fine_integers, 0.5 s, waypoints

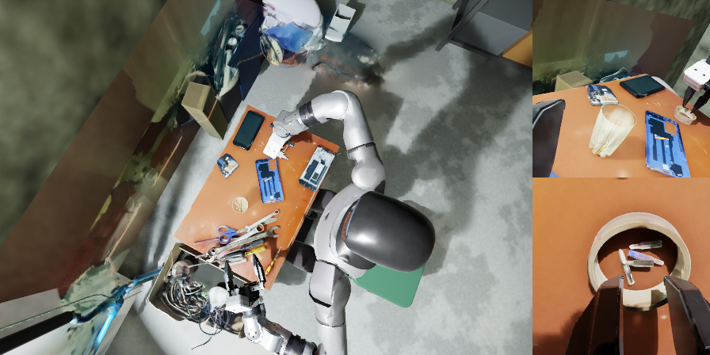R 267 -216 33, 0 0 -100, 100 -8 0, 19. L 201 193 191, 65 -76 -1, -71 -62 34, 78. Camera 173 94 933, 9 -19 -98, -90 -44 0
26708,-21560,3308,-23087,-21299,-92,1938,20098,19300,19088,17359,-4502,14665,7750

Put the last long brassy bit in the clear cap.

26620,-21372,4286,-22932,-21432,163,1204,20148,19320,19059,17379,-4516,14659,7816
